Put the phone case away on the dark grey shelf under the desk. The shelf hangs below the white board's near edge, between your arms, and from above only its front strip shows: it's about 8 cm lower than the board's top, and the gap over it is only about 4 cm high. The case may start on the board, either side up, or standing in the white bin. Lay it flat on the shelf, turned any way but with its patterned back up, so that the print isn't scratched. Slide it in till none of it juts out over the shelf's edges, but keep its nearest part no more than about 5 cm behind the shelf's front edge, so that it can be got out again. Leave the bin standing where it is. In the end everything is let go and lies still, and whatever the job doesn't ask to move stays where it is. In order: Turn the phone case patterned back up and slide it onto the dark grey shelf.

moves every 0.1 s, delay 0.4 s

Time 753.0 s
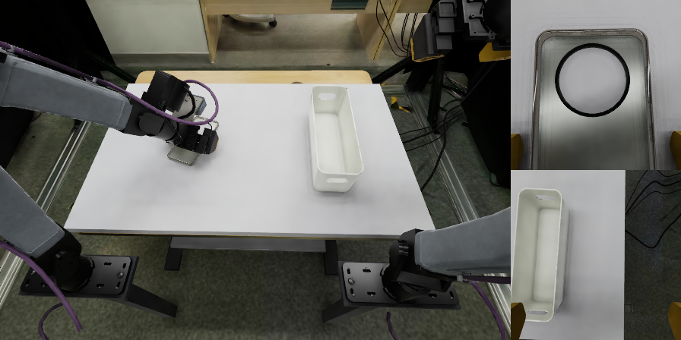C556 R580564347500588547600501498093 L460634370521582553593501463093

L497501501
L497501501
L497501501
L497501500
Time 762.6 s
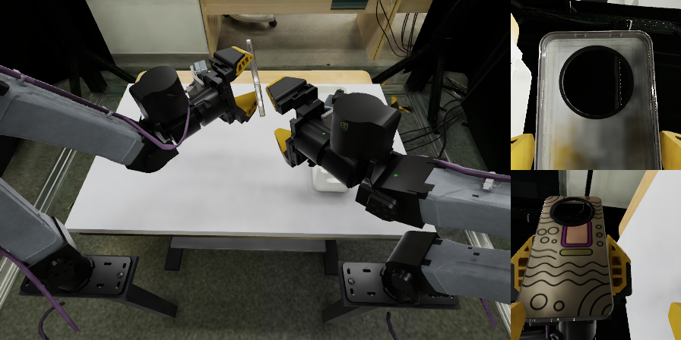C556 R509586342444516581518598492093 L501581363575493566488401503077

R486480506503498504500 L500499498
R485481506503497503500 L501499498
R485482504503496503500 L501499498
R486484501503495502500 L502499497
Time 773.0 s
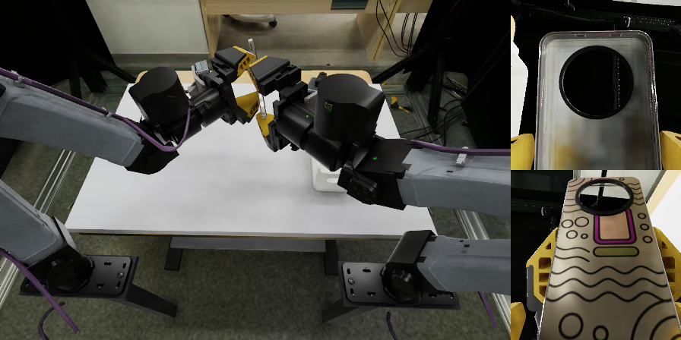C556 R501579345440509579512599497093 L502580362575492565487401503077

R506503504499504498500 L495501507
R506503504499504498500 L495502507
R506502504499504498500 L495501507
R506502504499504498500 L495502507
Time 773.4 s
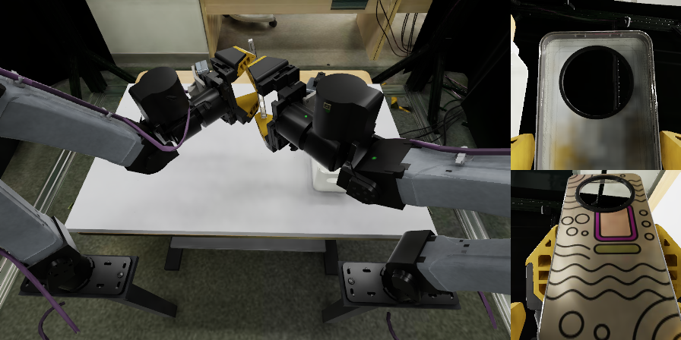C556 R501579345439509579512599497093 L502580362575492565487401503077

R506503504499504498500 L495501507
R506503504499504498500 L495502507
R506502504499504499500 L495502507
R506502504499504499500 L495501507
R506503504499504498500 L495502507
R506502504499504499500 L495502507
R506502504499504499500 L495501507
R506503504499504498500 L495501507
R506503504499504498500 L495501507
R506502504499504499500 L495501507
R506503504499504498500 L495501507
R506502504499504499500 L495501506
R506502504499504499500 L497501505
R506503504499504498500 L497501505
R506502504499504498500 L497501505
R506502504499504499500 L497501505
R508505503499504498500 L497501505
R511507502499505498500 L497501505
R512508502499506497500 L498501504
R514510501499506497500 L499501502
R515512499498506496500
R516514498498506496500
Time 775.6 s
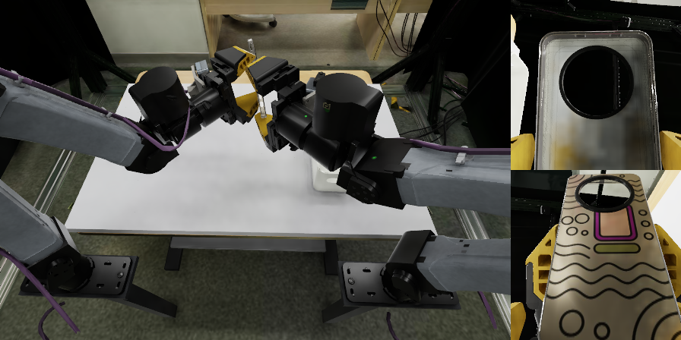C556 R501579345439510579512599497093 L502580362575492566487401503077

R515515498498506496500
R514515499498505496500
R512515500498505496500
R512515500498504496500
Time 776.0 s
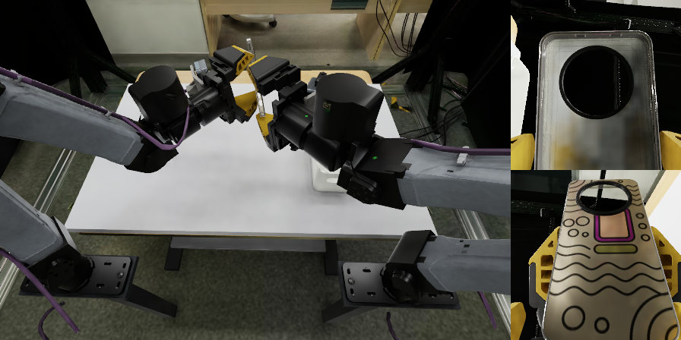C556 R501579345441510580512599497093 L501580363575492566487401503077

R511515500498504496500
R511515500498504496500
R511515500498504496500
R511515500498504496500
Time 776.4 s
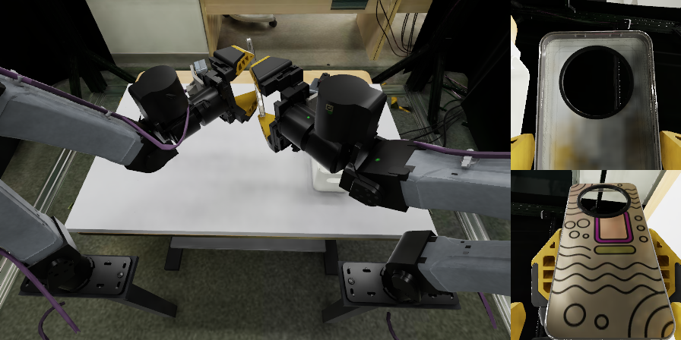C556 R502579345442510581512599497093 L501580363575492566487401503077

R511515500498504496500
R511515500498504496500
R509512500498504497500
R507507500498503498500
R504504501
R502503500
R501503500
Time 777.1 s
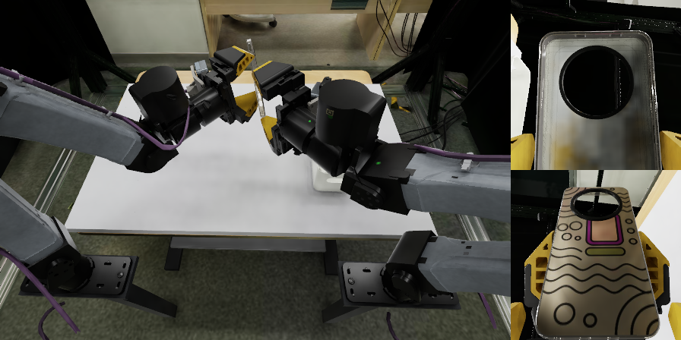C556 R504581345443512582514599496093 L501581363575493566488401503077

R501503500
R501502500
R501502500
hold
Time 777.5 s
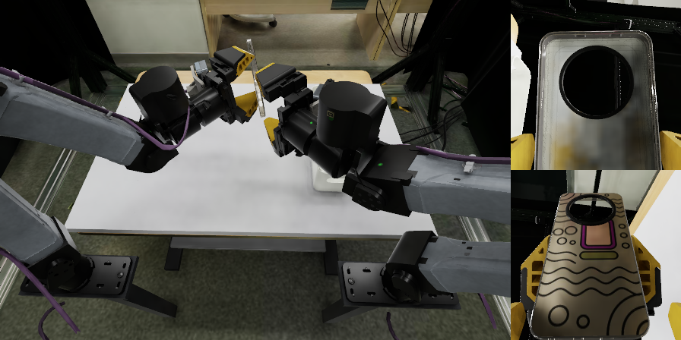C556 R505582345445513583515599495093 L501581363575493566488401503077

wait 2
R499499500500499501500
R496498501501498502500
R494496501501497503500
R492495502501496504500
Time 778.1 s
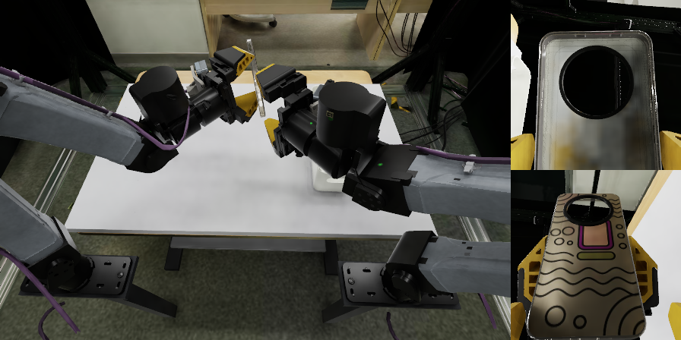C556 R505582345445513583516599494093 L501581363575493566488401503077

R493495502501496504500
R492495501502496504500
R494493501502497504500
R495494502502498504500
R495494502502498504460
R495494502502498503460
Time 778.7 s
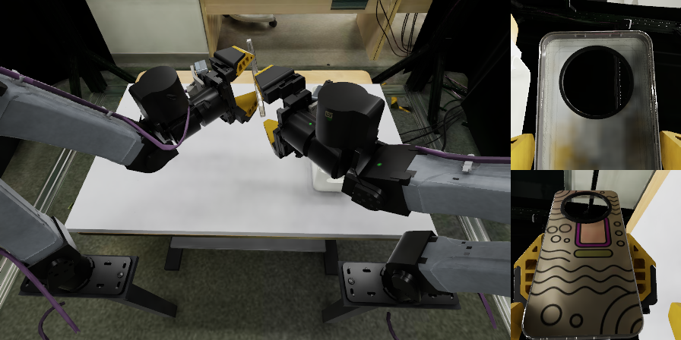C556 R504583344444514582516599494093 L501580363575493566488401503077

R496499502500498502460 L499498500
R496499501500498502460 L499498500
R496499502500498502460 L500498500
R496499502 L499498500
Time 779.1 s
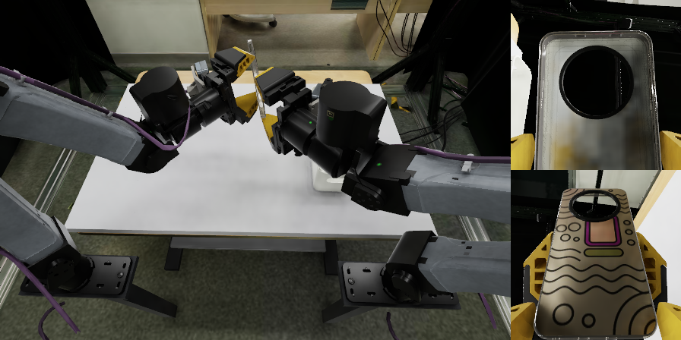C556 R504581345444512582514599496077 L501581363575493566488401503077

R496499502 L499498500
R496499501 L499498500
R496499502 L499498500
R496499501 L499498500
R496499501 L499498500
R496499501 L500498500
R496499501 L500498500
R496499501 L500498500
R496499501 L500498499
R497499500 L501498499
R497498500 L501497499
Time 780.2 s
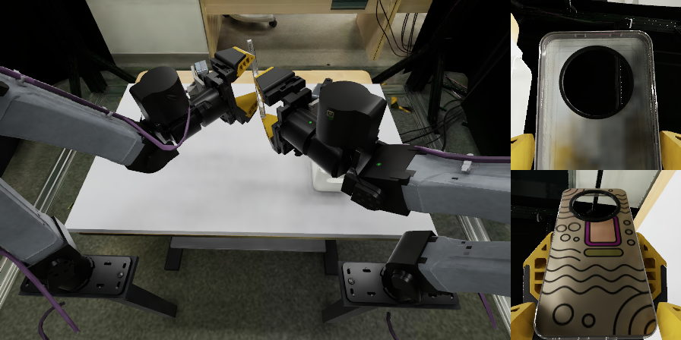C556 R504581345443512582514599496077 L501581363575493566488401502077

R498498499 L501497499
R498498499 L501497499
R498498499 L501497498
R497498499 L501497498
